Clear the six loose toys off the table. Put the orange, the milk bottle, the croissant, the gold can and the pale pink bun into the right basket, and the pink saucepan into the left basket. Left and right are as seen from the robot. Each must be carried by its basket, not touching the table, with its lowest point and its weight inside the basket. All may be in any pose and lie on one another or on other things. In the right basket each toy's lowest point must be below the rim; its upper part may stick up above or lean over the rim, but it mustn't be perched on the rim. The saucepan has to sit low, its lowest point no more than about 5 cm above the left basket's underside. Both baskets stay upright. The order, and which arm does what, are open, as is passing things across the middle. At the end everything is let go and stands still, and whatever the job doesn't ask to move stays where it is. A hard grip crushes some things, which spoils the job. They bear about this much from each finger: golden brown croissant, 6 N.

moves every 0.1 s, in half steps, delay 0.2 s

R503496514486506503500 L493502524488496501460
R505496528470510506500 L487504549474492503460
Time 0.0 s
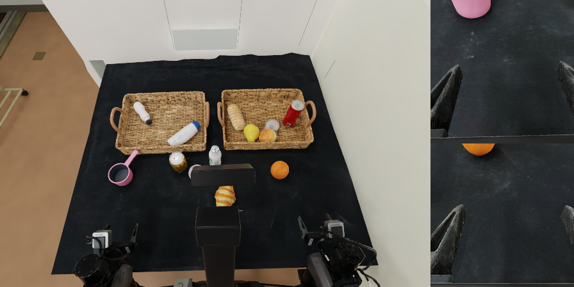C563 R583696280493545589600500508094 L423695271497547588600499504094

R508494544462514508500 L483512563466492504471
R507498550460516508500 L476516567468492504490
R503498556462518508500 L477520565474496503500
R505498562464522508500 L477520565478496503500
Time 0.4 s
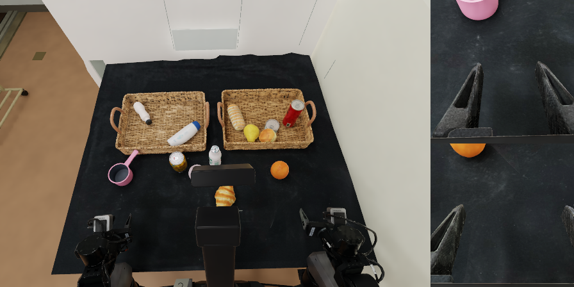C563 R585694286497558581600506499094 L421695280492557582600502509052

R504498566465524510500 L471518563482492503500
R496498568465522512500 L467516562484492503500
R492496568467526510500 L457514556488492503500
R484496569470526508500 L453512554490494501500
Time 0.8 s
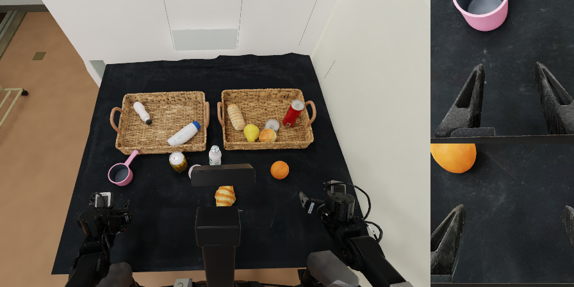C563 R585692298503574567598512482094 L416697292488566574599505512051

R464498566472520507500 L443510547492494500500
R455502562472518501500 L442508543494496498500
R441508555476512495500 L436506535496496496500
R437512549480512491500 L438506533498498494500
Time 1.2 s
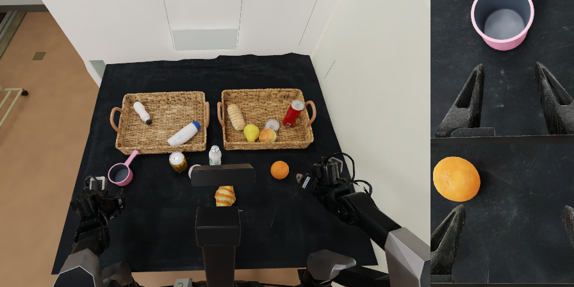C563 R582689310511585551590513459094 L408697302486569571599506514051

R430516540487506485500 L442506527498498494500
R428518536491502481500 L451506521500500494500
R422520528495500482500 L463504514500500496500
R423522524499500480500 L471504510500500496500
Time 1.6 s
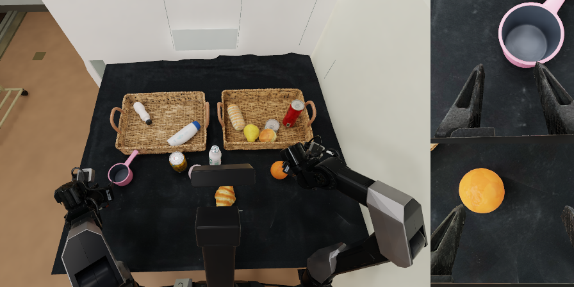C563 R571689319521588542586503449094 L398697308489570571599502514051

R421524518501496482500 L484502507
R421526514503494482500 L490504503
R423526508507492484500 L496502502
R422526502509490484500
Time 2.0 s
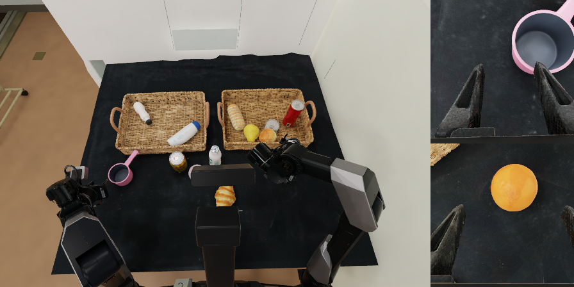C563 R558691323532584544585495448094 L394698309490570571599499514051

R424526494509490486500
R422526490507490488500
R425526484509488490500
R425524480508486492500
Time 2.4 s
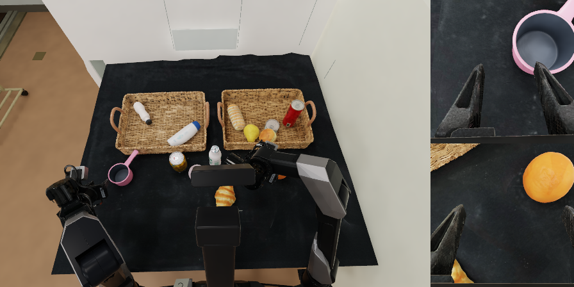C563 R545693324537578552586492450094 L394698309490570571599499514051

R429524472506486494500
R429522470506488496500
R434520464506486498500
R434518460506484498500
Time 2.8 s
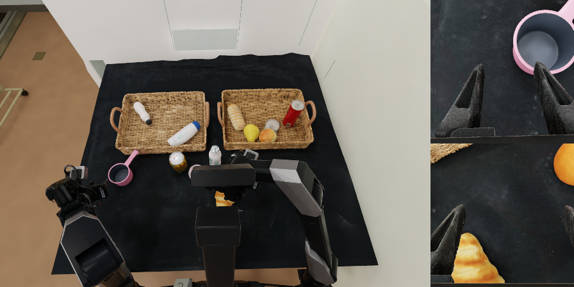C563 R531697320535572560589493456094 L393698309490570571599499514051

R440514455504486500500
R444512455502486500500
R464510470502490500500
R471508472500492500500
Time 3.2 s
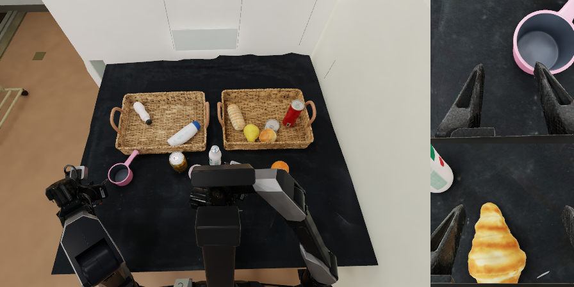C563 R519699313529569566593496463094 L393698309490570571599499514051

R475504473500492502500
R474502471500492502500
R485502481
R489504485500496500500
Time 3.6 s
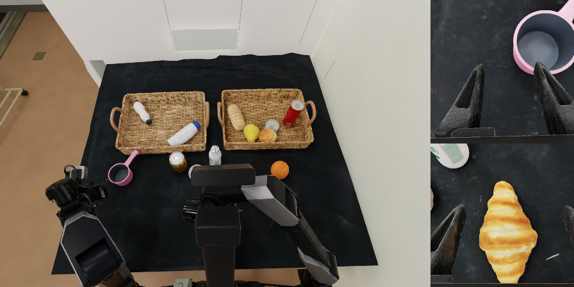C563 R511700306523569568595497470094 L393698310490570571599499514051

R489502485500496500500
R489500483500496502500
R491502485500496500500
R494502492
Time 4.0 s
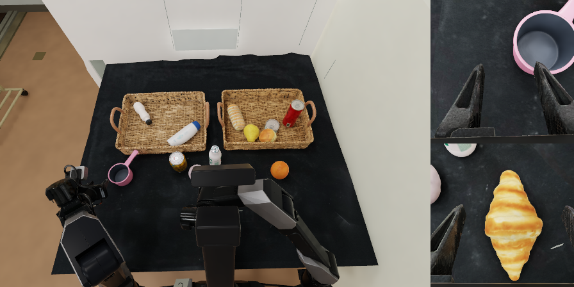C563 R509700303521569569596499473094 L393698310490570571599499514051

R494502492500498500500
R493500490500496500500
R493500488
R496500494
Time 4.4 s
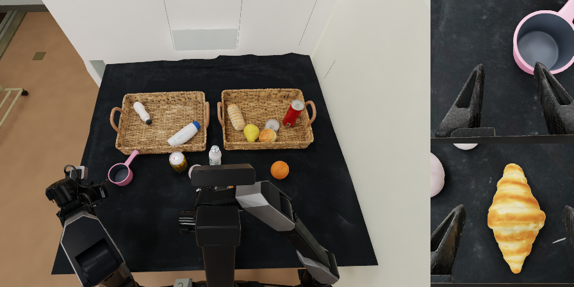C563 R507700301519569569597499474094 L393698310490570571599499514051

hold
hold
hold
hold
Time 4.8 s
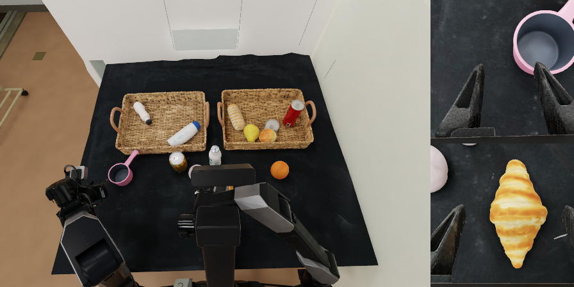C563 R506699299518569570597499476094 L393698310490570571599499514051

R510526501498498500500 L503524512
R520548503 L509546522
R524534503 L511546511
R519524511 L505544510494500496500
R509528511 L499536522
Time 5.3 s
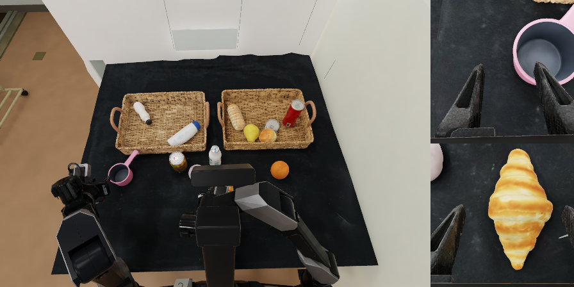C563 R507706299517570570597499478094 L394701313490568573599501513051

R511532511 L501536522
R510518507 L499526510
R508514506 L499522510
R504516506 L499518512
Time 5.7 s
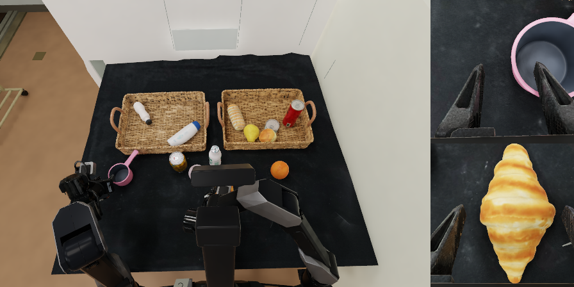C563 R508711300517570570597499477094 L394707317490569572599500513051

R506516506 L499520510
R506514506 L499518510
R506510504 L500514508
R506510504 L500512508
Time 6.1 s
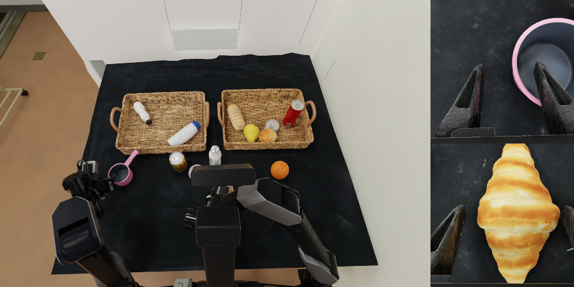C563 R508714301516570570597500477094 L393710319490569571599500513051

R504512506 L499512510
R506512506 L499512510
R506506504 L500508504
R504502502
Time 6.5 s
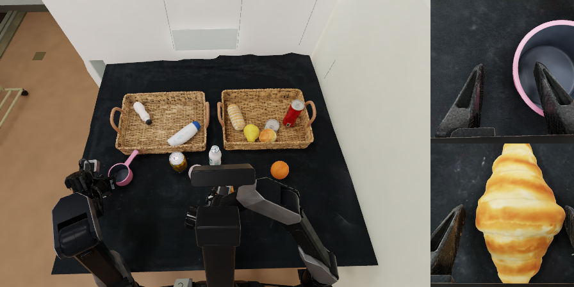C563 R509716302517570570597500477094 L393712321491570571599500513051

hold
R504498502
R504498502
R504498502
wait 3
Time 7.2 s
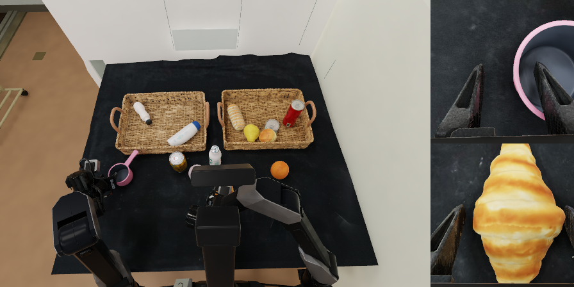C563 R509717302517570570597500477094 L393713321491570571599500514051

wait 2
R500500500500498500495
R500500500500498500495
R500500500500500502495
R498500500500500502495
R500500500500500500495
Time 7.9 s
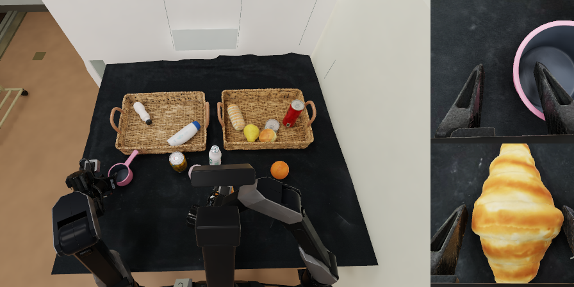C563 R509717302516569570597499478090 L393713321491570571599500514051

R500500500500500500495
R500502500500500500495
R498502500500500500495
R500500500500500500495
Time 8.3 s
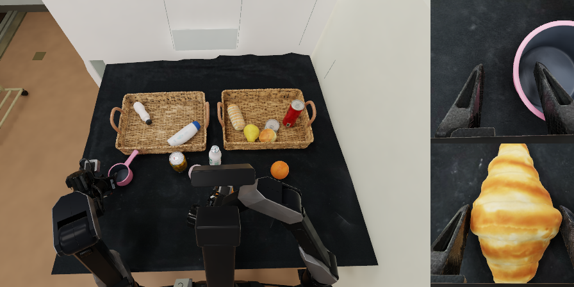C563 R509717302516569570597500477082 L393713321491570571599500514051

R500500500500500500495
R500500500500500500495
R500500500500500500495
R500500500500500500495
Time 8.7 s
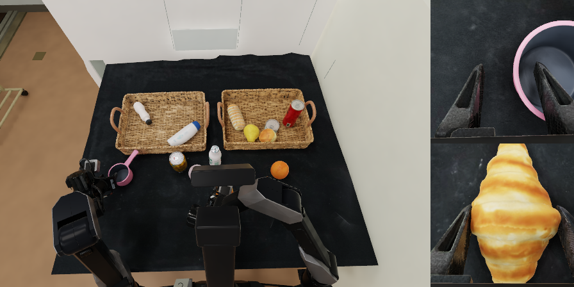C563 R509717302516569570597500477078 L393713321491570571599500514051

R500500500500500500495
R500500500500500500508
hold
hold
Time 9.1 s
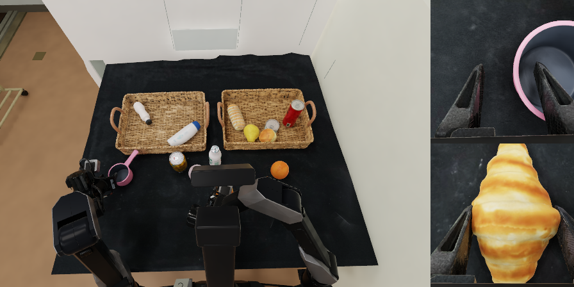C563 R509717302516570570597500477075 L393713321491570571599500514051

hold
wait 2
L500500500500500500460
L500500500500500500460
L500500500500500500464
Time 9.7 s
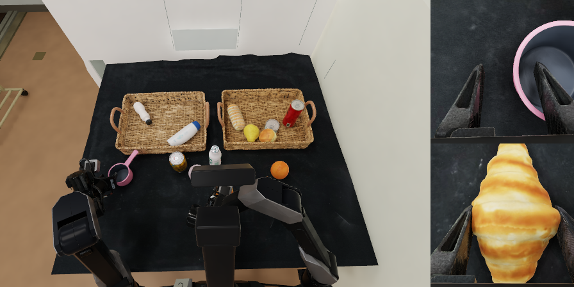C563 R509717302516570570597500477075 L393713321491570571599500514044

L500502500500500500483
L500502500500500500491
L500502500500500500491
L500500500500500500491
